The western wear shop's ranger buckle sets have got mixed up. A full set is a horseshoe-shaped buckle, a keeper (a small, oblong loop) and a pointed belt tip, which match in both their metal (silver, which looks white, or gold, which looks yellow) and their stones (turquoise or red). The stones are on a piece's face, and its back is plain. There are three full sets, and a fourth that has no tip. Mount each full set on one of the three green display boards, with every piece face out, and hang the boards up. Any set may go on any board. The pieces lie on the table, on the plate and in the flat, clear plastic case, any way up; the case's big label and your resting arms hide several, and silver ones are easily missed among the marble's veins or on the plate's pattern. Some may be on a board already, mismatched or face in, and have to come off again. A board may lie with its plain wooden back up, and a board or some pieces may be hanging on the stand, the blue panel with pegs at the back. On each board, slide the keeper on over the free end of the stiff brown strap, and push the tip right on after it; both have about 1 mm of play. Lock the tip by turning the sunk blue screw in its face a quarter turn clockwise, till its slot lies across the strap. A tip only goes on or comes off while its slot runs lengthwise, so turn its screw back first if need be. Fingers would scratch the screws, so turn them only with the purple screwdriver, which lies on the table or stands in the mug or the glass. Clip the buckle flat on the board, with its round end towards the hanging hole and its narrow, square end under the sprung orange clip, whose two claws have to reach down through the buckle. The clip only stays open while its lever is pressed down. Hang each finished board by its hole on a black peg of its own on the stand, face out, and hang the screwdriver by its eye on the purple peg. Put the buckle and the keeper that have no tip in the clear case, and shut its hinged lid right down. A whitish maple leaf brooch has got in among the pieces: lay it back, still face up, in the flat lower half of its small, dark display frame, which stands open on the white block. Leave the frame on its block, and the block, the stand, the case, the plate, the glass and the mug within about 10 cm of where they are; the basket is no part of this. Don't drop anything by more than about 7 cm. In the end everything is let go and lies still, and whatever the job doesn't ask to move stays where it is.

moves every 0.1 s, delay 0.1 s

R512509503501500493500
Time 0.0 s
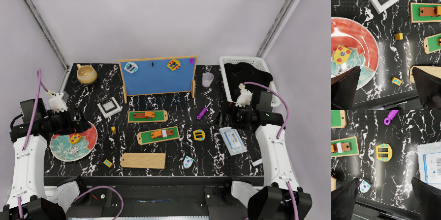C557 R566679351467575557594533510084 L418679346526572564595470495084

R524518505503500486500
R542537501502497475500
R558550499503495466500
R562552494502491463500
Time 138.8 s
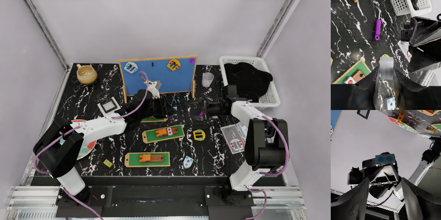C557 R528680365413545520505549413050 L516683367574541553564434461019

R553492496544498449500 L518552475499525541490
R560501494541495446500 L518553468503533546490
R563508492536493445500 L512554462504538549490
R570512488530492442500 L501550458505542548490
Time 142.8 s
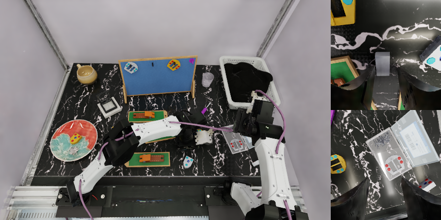C557 R588683346517578561597499475050 L526721339524597501501501400035

L506499503
L506499503
L506499502
L505499502
L505499502
L505499502
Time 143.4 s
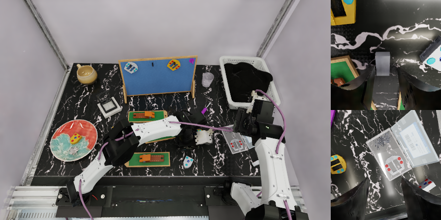C557 R588682346517577561597499475050 L526721339524597501501501400035

L505499502
L505499502
L505499502
L505499502
L503490502500500498500
L500482502
L508466505500500491500
L517449508500501484500
L525442510501502470500
L531437517503502457500
L518445515504502454511
L511454513505502455511
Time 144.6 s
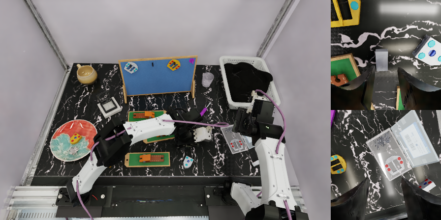C557 R588682346517577561597499475050 L528715339541591499502498400037

L501468506504502466509
L495478500503502476500
L503476503503502483500
L509474506503501486500
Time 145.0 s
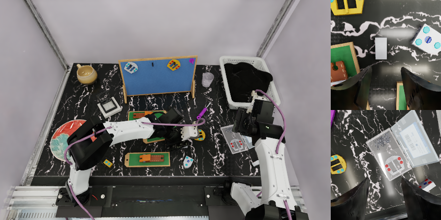C557 R588682346517577561597499475050 L522714337560580499502497400047

L514472509504501488500
L512474508504501490500
L509476507503501492500
L507476506503501492500
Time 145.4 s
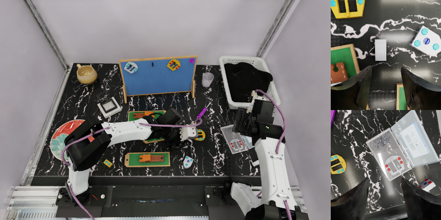C557 R588682346517577561597499475050 L523713338564577499502498400047

L506478506503501493500
L505483505502501495500
L503493503
hold
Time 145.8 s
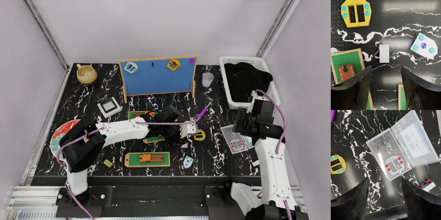C557 R588682346517577561597499475050 L524707339569572501501500400047

L501502501
L501502501
L501503501
L501502501
L501503501
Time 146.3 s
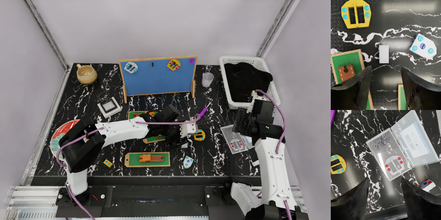C557 R588682346517577561597499475050 L525706339569572501501500400047

L500504500
L498506499
L498507499
L497506499
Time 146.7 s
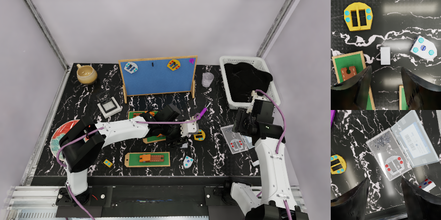C557 R588682346517577561597499475050 L525706340570572501501500400047

L498505499
L498502499
hold
hold
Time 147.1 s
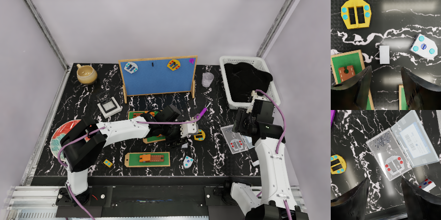C557 R588682346517577561597499475050 L525707339569573500501500400047

L504503500501500499500
L508507501
L512515502
L516520503502499498500
L518519504503499497500
L517515505503499497500
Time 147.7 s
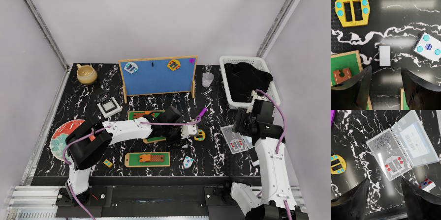C557 R588682346517577561597499475050 L526713340567574499501498400047

L516512502503499497500
L514513501502499497500
L513510501502499497500
L510507500
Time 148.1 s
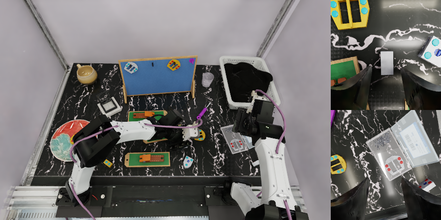C557 R588682346517577561597499475050 L528718340567574499500499400047

L508503499
L507502498
L505503497
L504503497
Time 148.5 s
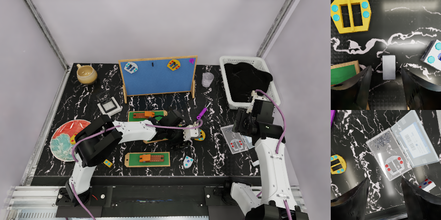C557 R588682346517577561597499475050 L529719341569573500500500400047

L504503497
L503503497
L502504497
L500504498
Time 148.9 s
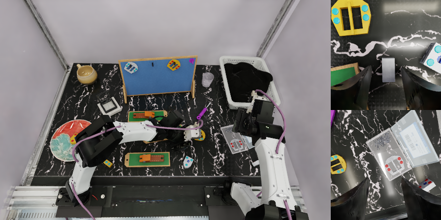C557 R588682346517577561597499475050 L530719341569572501501501400047

L498504499
L498502500
L498502500
L498502499
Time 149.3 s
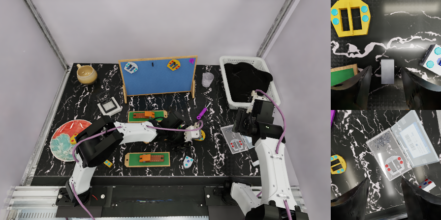C557 R588682346517577561597499475050 L531719341570572502501501400047

L498502499
L498502499
L498502499
L498502499
L498502499
L498502499
L498502499
L498502499
L498501499499500502462
L498502499499500502462
L498502499499500502472
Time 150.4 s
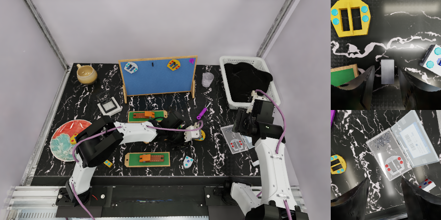C557 R588682346517577561597499475050 L531719341570572502502501400028

L498502499499500502490
L498502499499500502490
L498502499499500502490
L498502499
L498501500
L499501500
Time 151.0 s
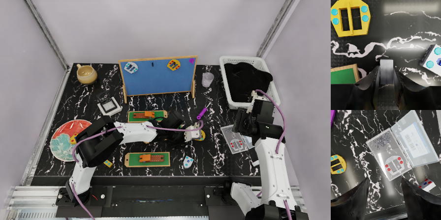C557 R588682346517577561597499475050 L531719340570572501502501400019

hold
hold
hold
hold
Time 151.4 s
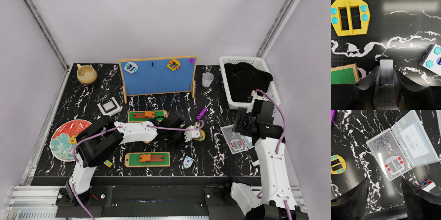C557 R588682346517577561597499475050 L531719340569573501502500400019

R494496514507498502506 L497495498499500501490
R487491529513496503506 L495489496498500502490
R469486547522492507505 L494478497493497500490
R452484559528488511500 L494466499489494498490
R436484559530485516500 L491457505478485494490
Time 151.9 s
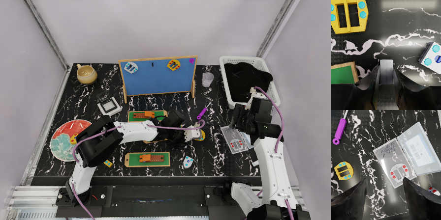C557 R584680353512571569598503479056 L529719339566575499502497400020

R428483554530485520500 L489447511469477489490
R422478544529483523500 L489438519464469485490
R418473536529482525500 L492430523462466482490
R416469524527481527500 L495423521460466480490
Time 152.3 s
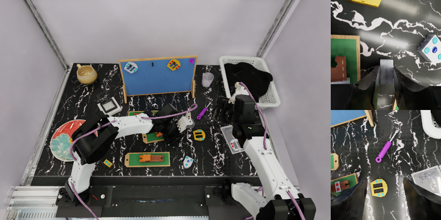C557 R563677366489553584598522499056 L521717342565576493527469409020

R414466514525479528500 L495421520458466479490
R415463501523478529500 L492418521456467479490
R416461491521476530500 L489416522456467480490
R419461478519475531500 L486413523455469480490
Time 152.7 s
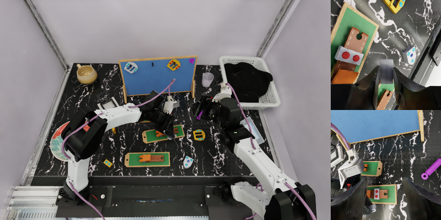C557 R537671369461530587587543524056 L515706348574567491553434447020

R421462469517474531500 L484411523455470479490
R430469469512477527500 L480408524454472479490
R439475474508480523500 L475408524454473479490
R457485490504487515500 L471409525454475479490
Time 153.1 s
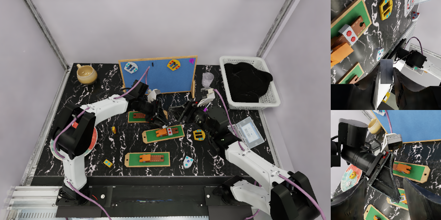C557 R513664362436508576565558549056 L507692356583555492555417505020

R470495501501493509500 L468410525455476479490
R484496504501497505500 L472421522464481482490
R490489502503498504500 L477430518473485484490
R495482500506499505500 L488443508486493487490
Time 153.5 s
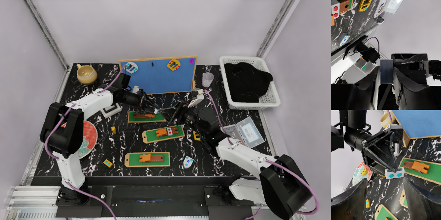C557 R504667361430507571558564550056 L498678365590543496537426556020

R496481500506499504500 L496452501496498489490
R497484499506499504500 L499457497503501490490
R497485499505499503500 L500459497507502491490
R497487499505499503500 L499460497508502491490
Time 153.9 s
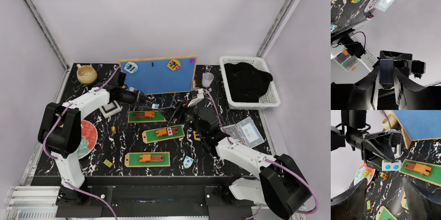C557 R503665361430504571557564552056 L496675367592540496531435569020

R498491499503499502500 L499461497509503491490
R499494499 L499464498510502492490
R500497500 L499473500509502494490
L499487502506501497490
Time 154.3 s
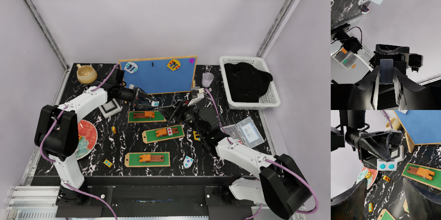C557 R503662361429501571555564554056 L496666366594534496528430566020

L500499503
L500506502
L500508502
L500508502
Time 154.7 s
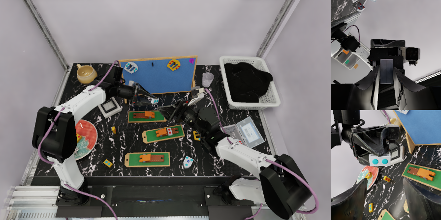C557 R502662361429500571555564554056 L496663366595532497526427563020

L500508501
L500508501
L500507502
L500507502
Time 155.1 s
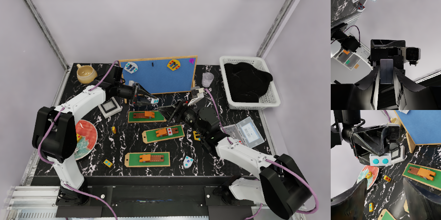C557 R502662361429500570554564555056 L496663366595532497527426562020

L500507501
L500505501
L500503500
L500502500
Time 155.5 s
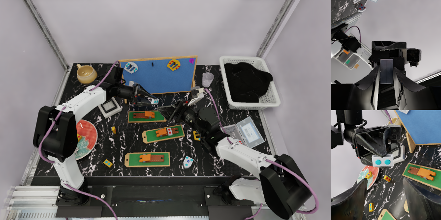C557 R502662361429500570554564555056 L496664366595532497527427563020

L500502500
L500502500
L500502500
hold
R494498505501501503500
R488495510501501505500
R483498514501501505500
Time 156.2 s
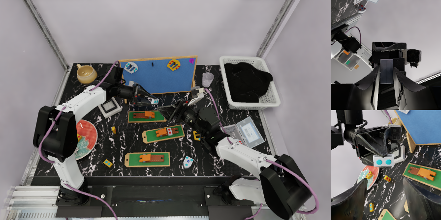C557 R502662361429500570554564555056 L496664366594533497527427563020

R480503515500501503500
R487503511
R494501508
R499498505501502502500
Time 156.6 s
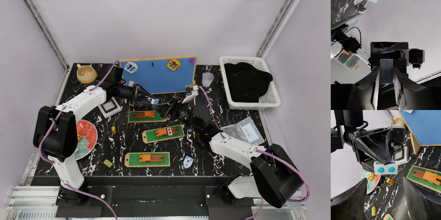C557 R497663364428500569552566555056 L496664367594533497527427563020

R499499505
R499500504
R499500504
R500501504
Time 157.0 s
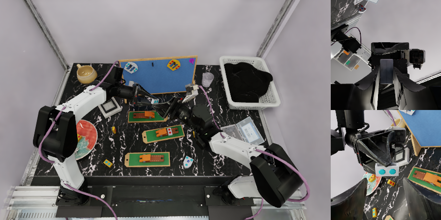C557 R497662364428498570551566555056 L496664366594533497527427563020

R499501503
hold
hold
hold
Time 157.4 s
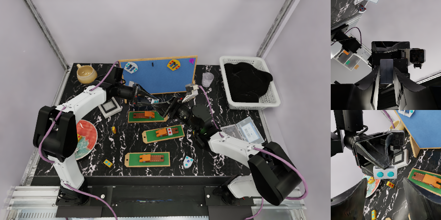C557 R497662366429498571552566554056 L496664366594533497527427563020

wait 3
R499501500
R498500501
R497500502
R496501503
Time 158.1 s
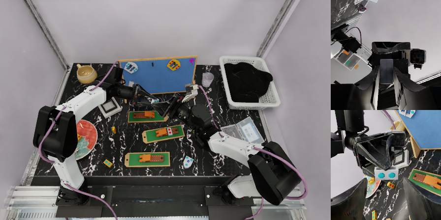C557 R496662366429497570552566555056 L496664366594533497527427563020

R496502504
R496502504
R496501505
R497500504
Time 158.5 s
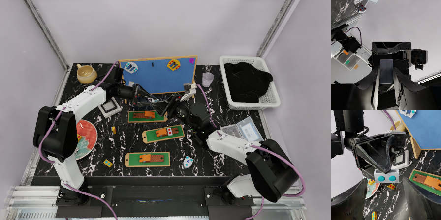C557 R495662367429498570552566554056 L496664366594533497527427563020

R497501504
R498501502
hold
hold
